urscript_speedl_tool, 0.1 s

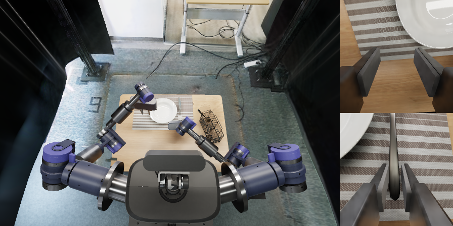R 85 1283 591, 7 81 58, 100 -8 0, 14. L -155 1179 607, 0 100 0, 99 0 -12, 40. Camera 1315, 1 89 46, 100 -1 0

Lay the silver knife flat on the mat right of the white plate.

speedl(in_tool([-0.006, 0.002, 0.013, 0.00, 0.00, 0.00]), a=5) # right
rq_move(228) # right
speedl(in_tool([0.000, 0.000, 0.000, 0.00, 0.00, 0.00]), a=5) # left
rq_move(144) # left
